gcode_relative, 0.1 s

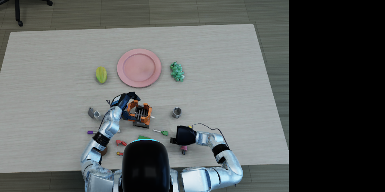R 193 -167 37, -14 -2 -99, -8 100 -1, 21, tips -51 69 119, -49 95 126, -62 41 42. L 322 37 132, -16 -68 -72, 97 -22 -1, 79, tips 12 39 134, 14 130 131, 45 43 58. Camera -10 0 1082, 38 0 -92, -4 -100 -1

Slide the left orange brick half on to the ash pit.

T1 G91 G1 X1.1 Y-0.9 Z0.4 A0.0 B0.0 C0.0 S27.6
T2 G91 G1 X-0.9 Y-0.8 Z-3.1 A0.0 B0.0 C0.0 S36.0
